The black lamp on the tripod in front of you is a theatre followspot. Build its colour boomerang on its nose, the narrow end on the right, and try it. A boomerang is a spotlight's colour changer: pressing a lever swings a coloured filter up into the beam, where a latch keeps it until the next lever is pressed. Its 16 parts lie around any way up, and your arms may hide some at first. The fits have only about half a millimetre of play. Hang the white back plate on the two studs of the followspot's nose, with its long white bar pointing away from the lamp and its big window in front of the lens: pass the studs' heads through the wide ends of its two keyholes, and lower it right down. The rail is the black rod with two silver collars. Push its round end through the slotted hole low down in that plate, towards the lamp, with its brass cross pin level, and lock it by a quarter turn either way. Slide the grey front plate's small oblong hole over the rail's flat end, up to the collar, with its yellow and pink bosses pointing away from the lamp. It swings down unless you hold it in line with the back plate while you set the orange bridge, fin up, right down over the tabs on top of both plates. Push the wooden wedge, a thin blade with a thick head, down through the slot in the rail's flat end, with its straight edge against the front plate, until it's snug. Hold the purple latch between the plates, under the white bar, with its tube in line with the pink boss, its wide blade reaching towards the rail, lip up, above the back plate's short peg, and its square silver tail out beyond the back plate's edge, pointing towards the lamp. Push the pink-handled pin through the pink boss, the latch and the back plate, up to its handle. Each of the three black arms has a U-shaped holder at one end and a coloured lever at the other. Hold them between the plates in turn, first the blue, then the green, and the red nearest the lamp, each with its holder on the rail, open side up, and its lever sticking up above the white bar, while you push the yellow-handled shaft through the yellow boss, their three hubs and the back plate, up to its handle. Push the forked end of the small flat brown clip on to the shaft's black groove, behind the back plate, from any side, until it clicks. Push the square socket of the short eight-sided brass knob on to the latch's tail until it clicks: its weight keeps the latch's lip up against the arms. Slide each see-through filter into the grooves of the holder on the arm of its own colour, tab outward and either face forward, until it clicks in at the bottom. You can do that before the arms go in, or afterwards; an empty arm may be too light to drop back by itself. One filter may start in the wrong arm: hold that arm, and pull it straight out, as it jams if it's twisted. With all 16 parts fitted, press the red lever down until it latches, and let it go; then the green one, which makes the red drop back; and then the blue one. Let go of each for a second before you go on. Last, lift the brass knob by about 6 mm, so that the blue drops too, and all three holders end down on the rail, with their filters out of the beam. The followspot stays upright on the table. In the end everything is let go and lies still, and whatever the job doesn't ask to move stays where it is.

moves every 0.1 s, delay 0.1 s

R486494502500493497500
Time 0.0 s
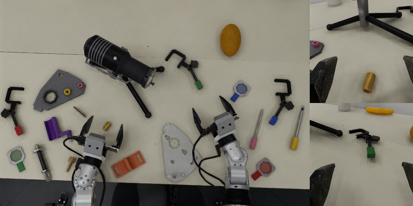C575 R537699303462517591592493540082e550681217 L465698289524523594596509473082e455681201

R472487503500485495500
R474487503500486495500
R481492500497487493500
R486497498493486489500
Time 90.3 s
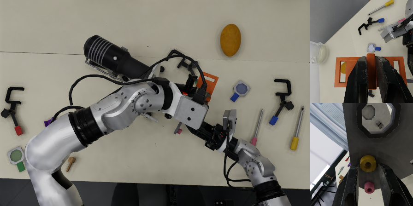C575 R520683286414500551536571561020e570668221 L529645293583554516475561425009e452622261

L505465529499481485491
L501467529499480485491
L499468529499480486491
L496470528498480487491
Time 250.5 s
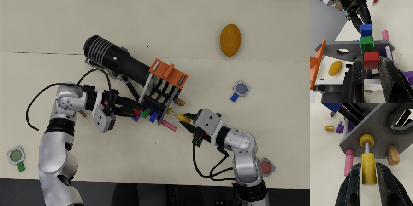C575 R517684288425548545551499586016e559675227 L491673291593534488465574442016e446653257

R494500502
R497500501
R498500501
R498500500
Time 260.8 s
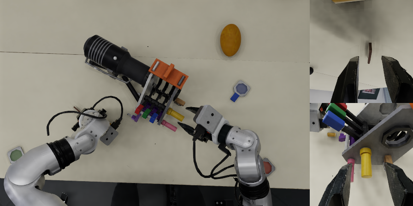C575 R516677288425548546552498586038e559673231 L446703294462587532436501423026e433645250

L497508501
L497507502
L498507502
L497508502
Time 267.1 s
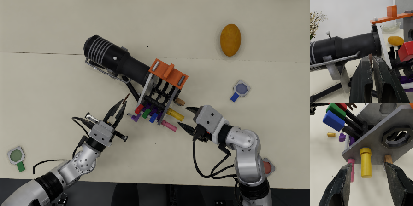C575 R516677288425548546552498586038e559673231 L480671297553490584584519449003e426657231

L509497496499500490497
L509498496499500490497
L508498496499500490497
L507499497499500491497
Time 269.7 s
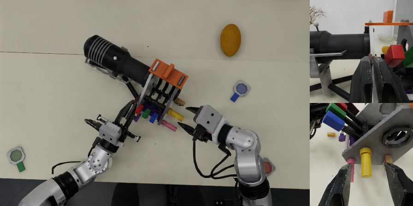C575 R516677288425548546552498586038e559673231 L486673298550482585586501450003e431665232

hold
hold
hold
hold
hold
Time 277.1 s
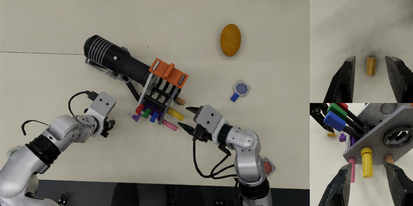C575 R516677288425548546552498586038e559673231 L464701291521593532584500446035e430642247

L497500490492502504500
L497501490492502504500
L498501492494501503500e503505503
L499500495496500501500e502506502
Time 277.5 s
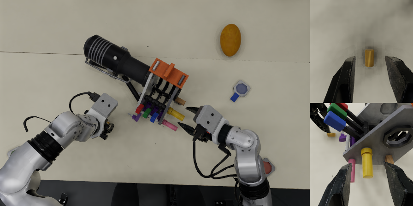C575 R516677288425548546552498586038e559673231 L463701288516596524582500443035e431641249

L499498500
L498497503
L498499502
hold
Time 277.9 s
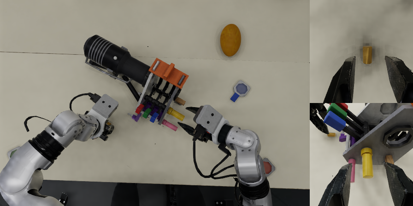C575 R516677288425548546552498586038e559673231 L463701287516596521582499443035e432643249

hold
hold
hold
hold
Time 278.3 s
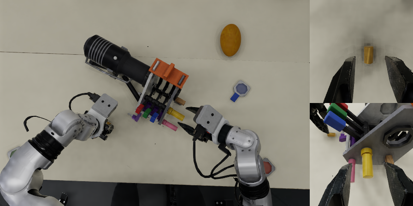C575 R516677288425548546552498586038e559673231 L463701287516596521583499444035e432643249

hold
L501505501
L501510501
L501513502
L500512502
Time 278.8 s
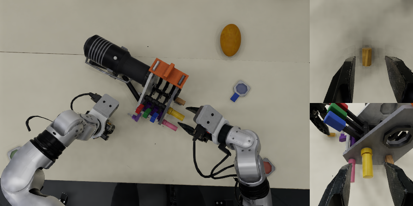C575 R516677288425548546552498586038e559673231 L464702287517596521582498443035e432643249

L499508502
L499508501
L499509501
L499510501
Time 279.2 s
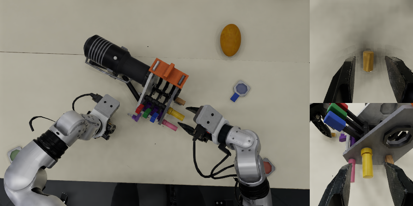C575 R516677288425548546552498586038e559673231 L464706288516596521583498444035e433645250

L499509501
L499506500
L499504500
L499502500500500501464
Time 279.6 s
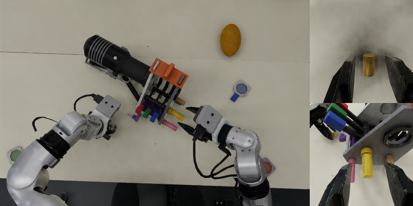C575 R516677288425548546552498586038e559673231 L464708288516596521583498444035e434646250

L499502500500500501464
L499501499500500501478
L499501499500500501487
L499501499500500501487
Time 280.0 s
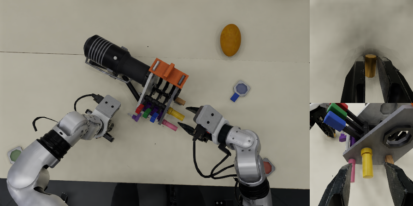C575 R516677288425548546552498586038e559673231 L464708288516596521583498444013e434647250

L499501499500500500487
hold
hold
hold
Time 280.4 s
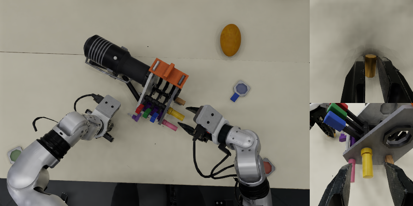C575 R516677288425548546552498586038e560673231 L464708288516596522583499444013e434646250

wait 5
R503494499508497500500 L500491500
R506488498515495501500 L500482500
R512485493520493500462 L506479504503497494490
R515483488522492500462 L514479512509495487490
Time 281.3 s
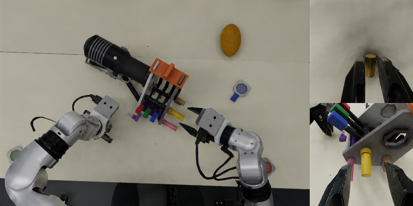C575 R518676287424544547549491587031e560674228 L463706287515597521583499444013e433646249

R518501490519497498476 L514484514511493484490
R517518495516502497500 L512485515511492485490
R517529500512505497500 L510486515510492486490
R510534499512507498500 L509486516510492487490
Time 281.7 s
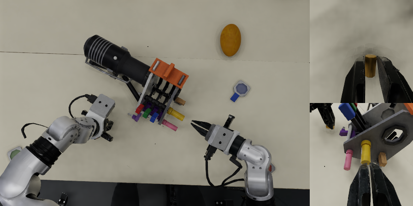C575 R522677284423537552545475586000e561676218 L465704289525593528586492450013e430645246

R502537495512507500500 L507486516510491487490
R495537492512507501500 L506486515510492487490e495508489
R484524490513503503500 L506486515510491486490e495509487
R477512488514500505500 L506485517511491487490
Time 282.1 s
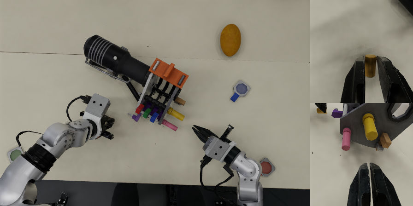C575 R525690283429528565554463575000e555679207 L467702291535585538590481460013e427647242

R474504487513498506500 L505483518512492489490
R482502490508498504500 L503486513508495493490
R489502494503499502500 L503486513508493490490
R495502496 L504486513509490486490
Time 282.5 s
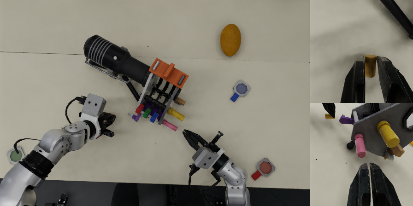C575 R518692280428516568556455570000e550680204 L468701294541578548590474466013e426650238

R496502496 L504486514510486482490
R497502496 L504483515511485482490e499515485
R497501497 L504483515511485481490e501518485
R498500498 L504482514510485481490
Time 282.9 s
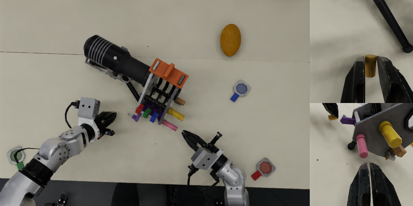C575 R518692280428516568556455570000e549680203 L469700295546567558589459478013e425653233

R498500498 L501481515510485482490
L502483513509485481490
L501486511508485481490
L500486509507485481490e510522485
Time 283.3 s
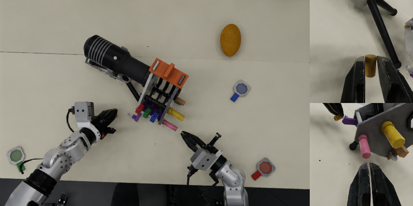C575 R517693279428516568556456570000e549680203 L469698298547554570581442490013e426659228

L500487508506485482490e512524484
L499487508506485482490
L497487508506485484490
L498488506505485483490
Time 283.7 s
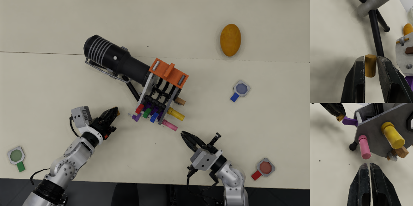C575 R517692279428516568556456570000e549680203 L470697299543542580567426502013e430667222

L500489505505486482490
L500490504504486481490e522522486
L501490503504486481490e525523486
L501490502503487482490
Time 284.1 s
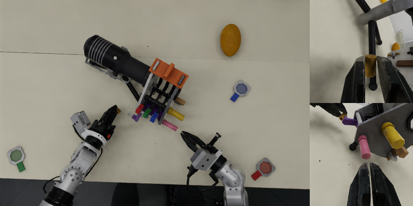C575 R517692279428516568556456570000e549680203 L470696299537531588547413512013e435673218

L501490502503488484490
L504490502503487482490
L504490500503486481490e530515489
L502491499503486481490e533514488
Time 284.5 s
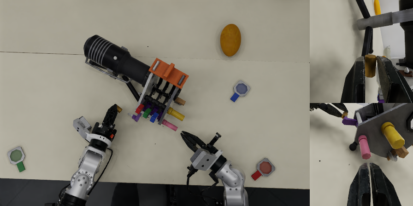C575 R517692279428516568556456570000e549680203 L470695300529525592529406516013e442678214

L500492499502491489490
L501492500502497497490
L503493501
L504494501
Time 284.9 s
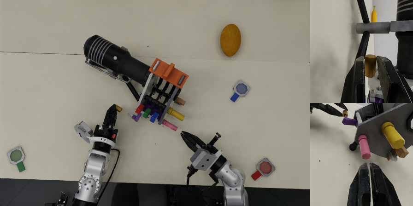C575 R517692279428516568556456570000e549680203 L470694299521521596511403519013e450682211

L504495500
L504495500
L504495500
L503498500
L502499500
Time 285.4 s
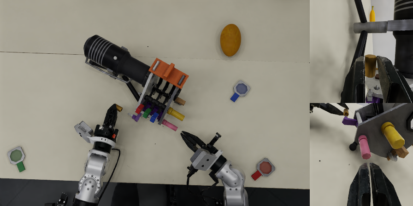C575 R517692279428516568556456570000e549680203 L470693299521520596511402518013e450682211

hold
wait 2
R498500502 L503499499
R495500503 L505500497500501500490
R494500504 L506500497500502499490
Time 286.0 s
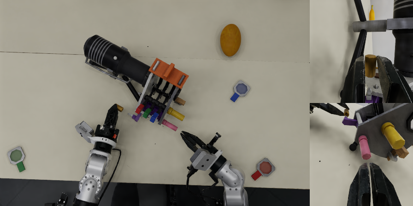C575 R517692279428516568556456570000e549680203 L471693299521520596511402518013e450682211

R494500504 L506502496
R493500504 L507501496499502499490e510502496
R493500504 L507501496e511503495
R496500503 L503501497
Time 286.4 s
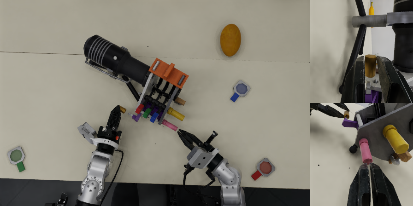C575 R515692281428516568556456570000e548681204 L474693298523519595510402518013e452682210

R498500502 L500502498
L500502499
hold
hold
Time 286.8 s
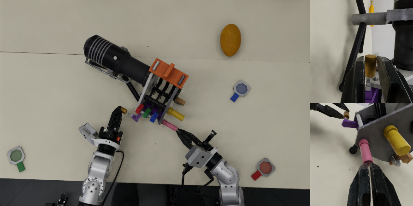C575 R514692281428516568556456570000e547681204 L474693298523520595510402518013e453683209

hold
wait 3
L502501498499501500490
L505501497
L507500496
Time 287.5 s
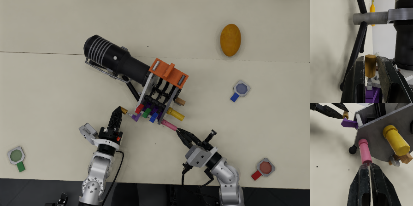C575 R514692281428516568556456570000e547681205 L474693297523521595511402519013e453683209

L509499496
L506499498
L504499499
hold
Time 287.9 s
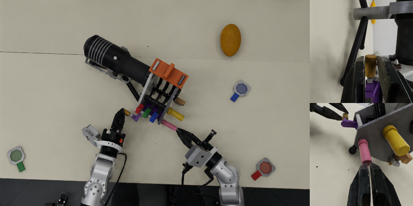C575 R514692281428516568556456570000e547681205 L476693296524521595511402519013e454683208

hold
hold
hold
hold
hold
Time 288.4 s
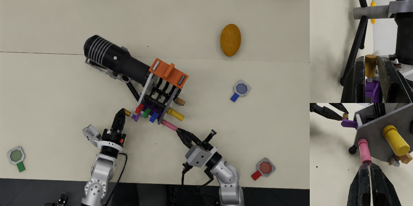C575 R514692281428516568556456570000e547681205 L476693296524521595511402519013e454683208

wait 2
L502500499
L505500497
L507500496
L508500496
L506501497
